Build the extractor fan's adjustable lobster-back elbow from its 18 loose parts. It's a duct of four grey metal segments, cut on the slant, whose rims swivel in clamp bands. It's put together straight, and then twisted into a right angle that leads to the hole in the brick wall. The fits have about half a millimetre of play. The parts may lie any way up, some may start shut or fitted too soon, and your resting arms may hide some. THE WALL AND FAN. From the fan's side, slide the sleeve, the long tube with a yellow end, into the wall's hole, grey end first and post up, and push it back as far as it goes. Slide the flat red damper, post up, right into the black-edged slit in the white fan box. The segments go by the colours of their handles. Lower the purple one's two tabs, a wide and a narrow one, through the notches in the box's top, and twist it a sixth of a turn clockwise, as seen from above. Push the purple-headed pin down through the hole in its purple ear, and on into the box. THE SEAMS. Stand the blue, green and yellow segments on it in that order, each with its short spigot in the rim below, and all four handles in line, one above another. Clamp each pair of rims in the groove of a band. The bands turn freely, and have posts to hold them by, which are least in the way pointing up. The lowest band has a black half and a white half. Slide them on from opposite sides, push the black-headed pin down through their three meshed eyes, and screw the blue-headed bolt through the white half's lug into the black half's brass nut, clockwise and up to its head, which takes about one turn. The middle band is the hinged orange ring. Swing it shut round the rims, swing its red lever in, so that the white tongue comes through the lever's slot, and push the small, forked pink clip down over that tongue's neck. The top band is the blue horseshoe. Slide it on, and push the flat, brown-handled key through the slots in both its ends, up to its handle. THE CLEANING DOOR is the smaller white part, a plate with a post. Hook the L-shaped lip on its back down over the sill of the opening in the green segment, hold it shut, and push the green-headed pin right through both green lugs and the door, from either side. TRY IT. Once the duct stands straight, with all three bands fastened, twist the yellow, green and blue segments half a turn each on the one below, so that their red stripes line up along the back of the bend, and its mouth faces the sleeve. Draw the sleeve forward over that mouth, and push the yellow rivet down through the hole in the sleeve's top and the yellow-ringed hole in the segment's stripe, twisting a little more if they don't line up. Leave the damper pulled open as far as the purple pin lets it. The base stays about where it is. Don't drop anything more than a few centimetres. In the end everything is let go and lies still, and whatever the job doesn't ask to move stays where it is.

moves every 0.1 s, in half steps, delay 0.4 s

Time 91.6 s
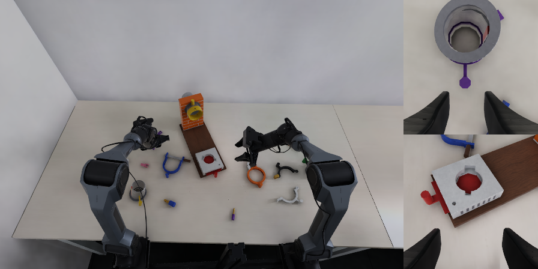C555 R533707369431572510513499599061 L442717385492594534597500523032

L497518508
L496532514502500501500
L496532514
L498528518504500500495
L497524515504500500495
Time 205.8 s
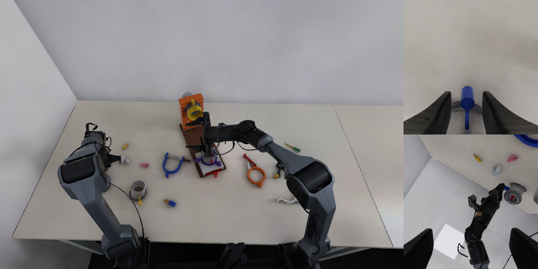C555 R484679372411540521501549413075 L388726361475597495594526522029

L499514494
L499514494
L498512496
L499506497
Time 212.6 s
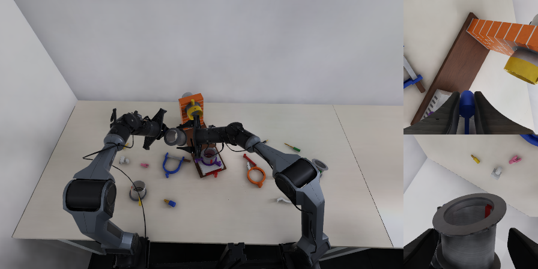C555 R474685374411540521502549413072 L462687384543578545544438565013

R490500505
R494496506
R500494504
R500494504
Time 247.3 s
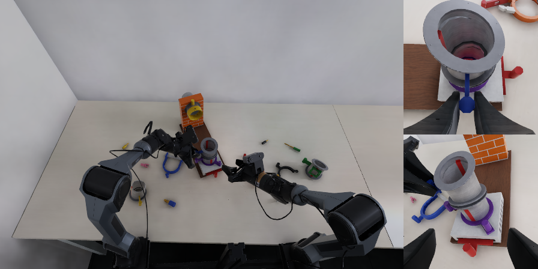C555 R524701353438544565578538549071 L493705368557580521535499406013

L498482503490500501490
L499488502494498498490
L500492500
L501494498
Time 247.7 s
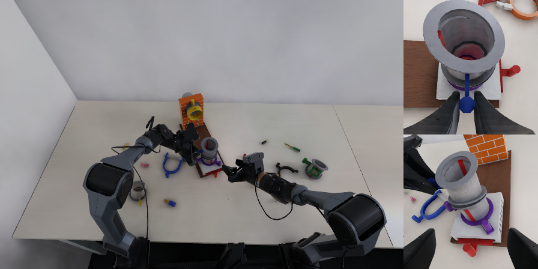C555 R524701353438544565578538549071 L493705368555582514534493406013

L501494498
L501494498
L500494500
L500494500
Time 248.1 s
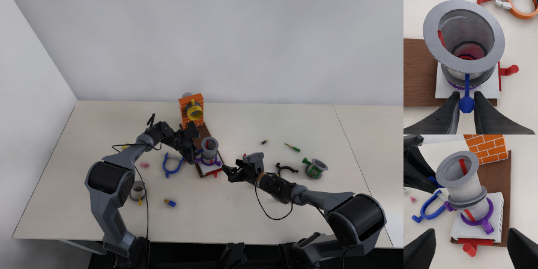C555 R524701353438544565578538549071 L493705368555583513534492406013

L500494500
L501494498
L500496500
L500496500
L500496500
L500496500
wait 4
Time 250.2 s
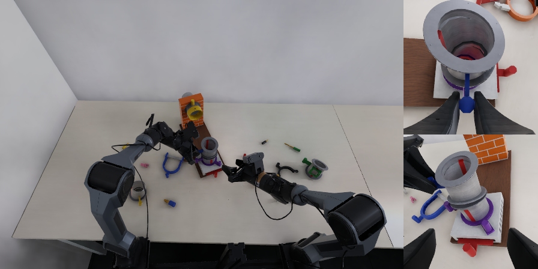C555 R524701353438544565578538549071 L493705368557582513535490407013

L500506500512500500490
L500506500512500500490
L501508498513500499490
L499508497513500499490
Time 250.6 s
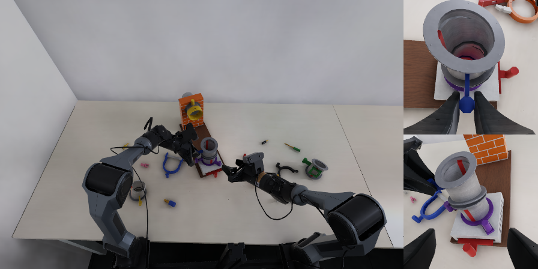C555 R524701353438544565578538549071 L493705368558580517536494407013

L501506498512500500490
L500502500508502503490
L502502501505502503490
hold
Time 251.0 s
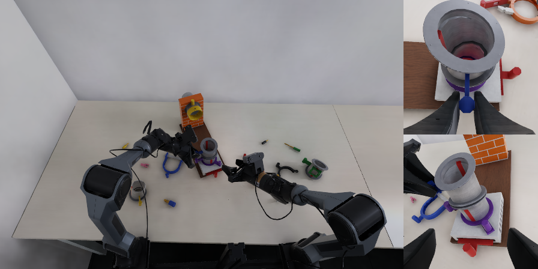C555 R524701353438544565578538549071 L493706367559578521537497407013

hold
hold
hold
hold
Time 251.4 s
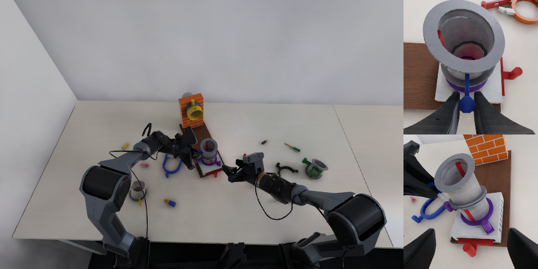C555 R524701353438544565578538549071 L493707367559577522537499407013

hold
hold
L500500500500500500514
L500500500500500500510
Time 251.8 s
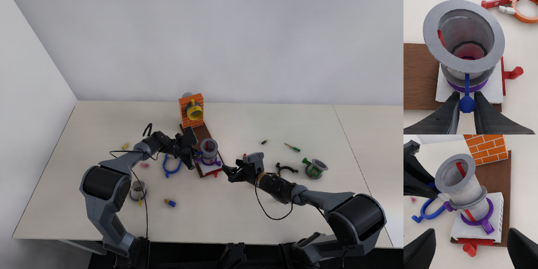C555 R524701353438544565578538549071 L493707367559578523536500407013

L500500500500500500506
hold
hold
hold
hold
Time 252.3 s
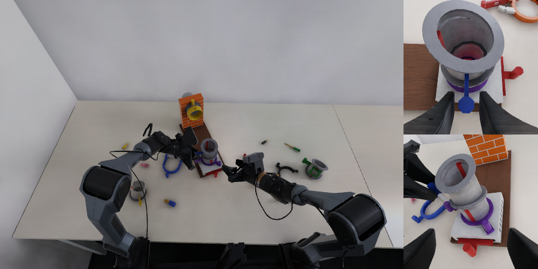C555 R524701353438544565578538549071 L493707367559578523536500407022

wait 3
R517506521504504491500 L477480495497494501500
R538510541506510480500 L457458489496488502500
R534510539506510480500 L460462488494488501500
R546514547506512476495 L455468488489480502508
R558516554505514470495 L454474487485472505508
R552514548506512473500 L458478487485472505505
R559518548502512471495 L454478489487468506507
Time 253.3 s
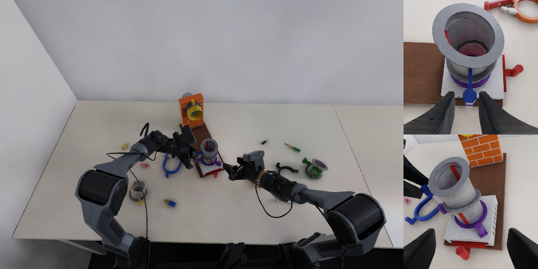C555 R527701357442546568582532548071 L489701367557578527540503408022

R567522548500514467500 L452476490487464506506
R558520540500512471500 L458482492488470504500
R563522536496510469500 L455480492489466502506
R571526537491510466500 L451478495491462503506
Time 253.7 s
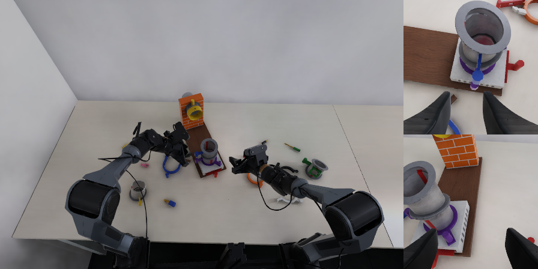C555 R534703364453551572588519543065 L483697366550581530552500414033

R561522530492508471500 L457480496493468503500
R565530518485508471494 L453478496493464503505
R568540509479508470494 L446474496496460502505
R573550495470508469495 L438468496497452501508
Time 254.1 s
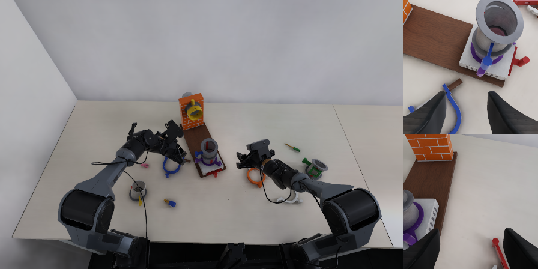C555 R544706371467558574592504538063 L476693365542584535566498425041

R571554482466508468500 L434466495497450501506
R571552475465506470495 L432466494500448500507
R573546476462502471500 L432466494501448498505
R578536479462496471493 L436464496505450496507
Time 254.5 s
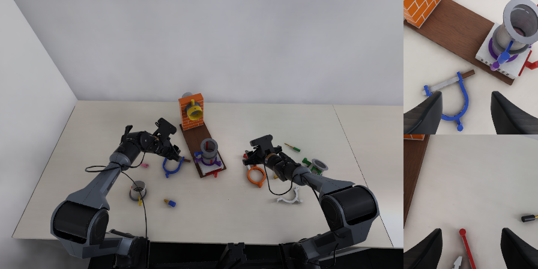C555 R554711373480570569594493534057 L468688364533584542580499440048

R577530483461492472495 L437466497505452496505
R554520487473494483500 L454478497504466498500
R547516483473492487494 L473490497501480498500
R545514482470490490494 L487500499498492499500
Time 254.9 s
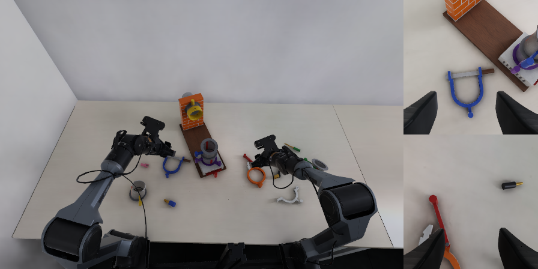C555 R565717370494584554592484535050 L458681364520583552593500464058

R541512484474490493500 L491502499
R537508483473488497494 L493504500
R531506485477486499494 L496502500
R528504487478484500500
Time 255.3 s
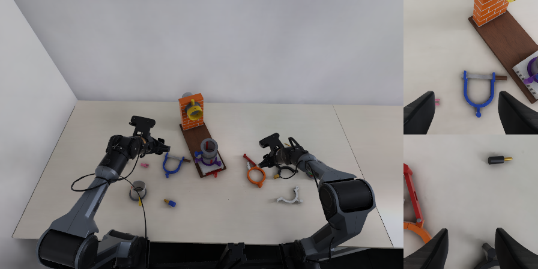C555 R574719368499592540589482541043 L454678364514581556597500476060

R523504486480486501500
R515504488487492501500
R513502487488492504495
R513502487485488505495
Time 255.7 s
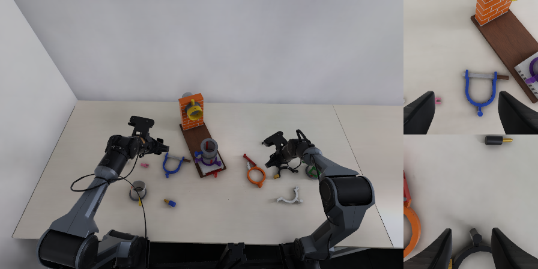C555 R579719367498596528585488550038 L453678363513582556597500478060

R516500486483486508500
R514498485483486508500
R509500487487490506500
R504502491493494503500
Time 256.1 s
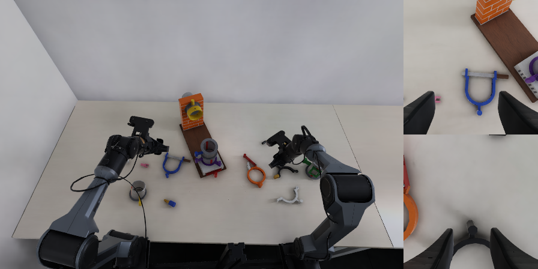C555 R581719366495597522583491555034 L453678363513582555598499478060

R503504492
R503506495
R503506495
R504506493
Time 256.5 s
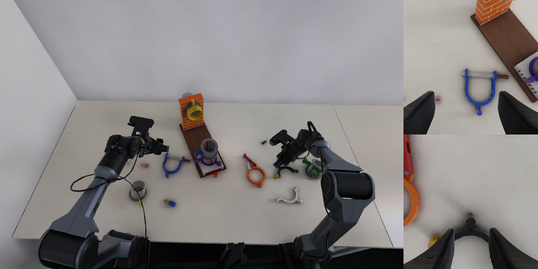C555 R582718365491598516580497560034 L453678363513582555598499478060

R502504494
R502504494
R500504496
R500504496
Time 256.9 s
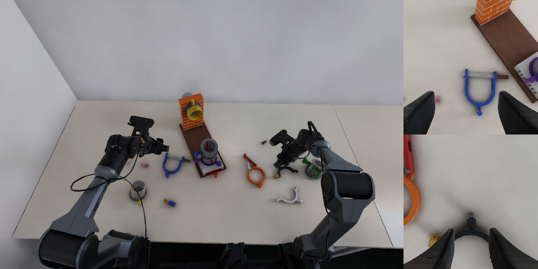C555 R582718365491598516580497561034 L453678363513582555598499478060

R500504496
R499502497
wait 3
R496520502497500501495
R494534506497500501495
R494536506
R493532510
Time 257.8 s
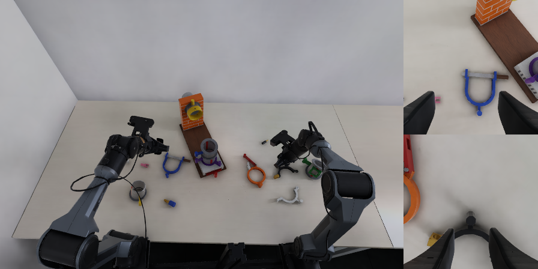C555 R583719364491598515580498561033 L453678364513582555598499478060

R492526512
R492524512
R493518510
R493514510
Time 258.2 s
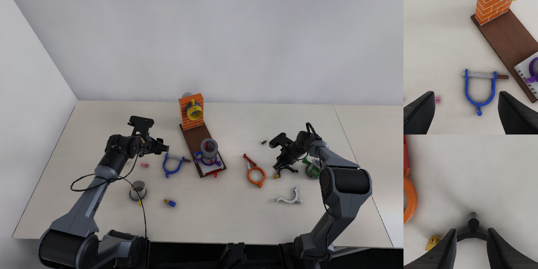C555 R583724364490599512580500560029 L453678364513582555598499478060

R495514508
R495516508
R493516510
R493512510
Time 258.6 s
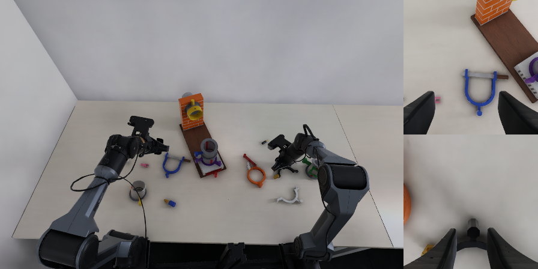C555 R582728364490599513580500560029 L453678364513582555598499478060

R495506508
R496502507
R496500507
R496500507
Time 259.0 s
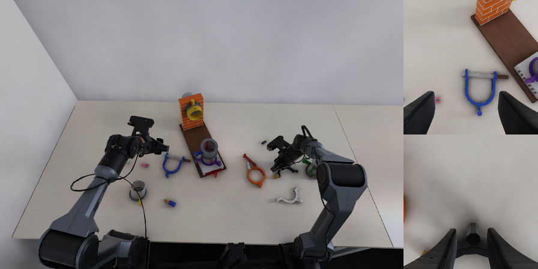C555 R582731365490599513580500560029 L453678364513582555598499478060

R496500507
R497500505
hold
hold
hold
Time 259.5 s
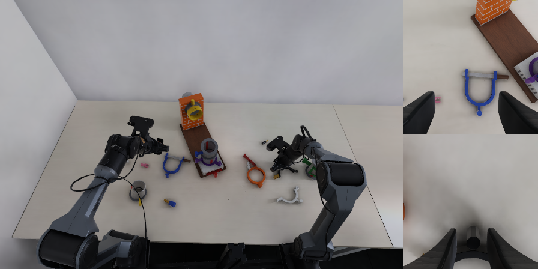C555 R582731365490599513580500560029 L453678364513582555598499478060

R500500500499500502477
R500500500499500502477
R500500500500500500490
R500500500500500500495
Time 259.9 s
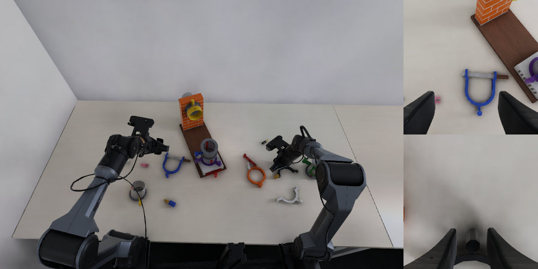C555 R582731366490599514580499560029 L453678364513582555598499478060

R500500500500500500495
R500500500500500500495
hold
hold
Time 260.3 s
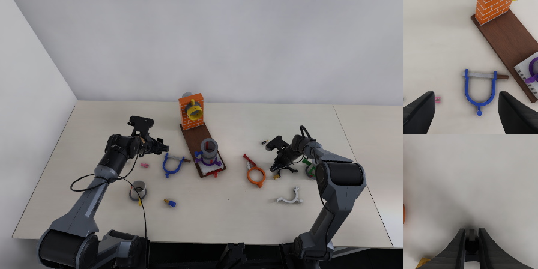C555 R581731366490599514579499561012 L453678364513582555598499478060

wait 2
R492472497
R484444495
R460440488498498499490
R439444484500496500490
R433458483501494498490
R431466477
R431472467499496497490
R434478462499496497490
R433480459499494497490
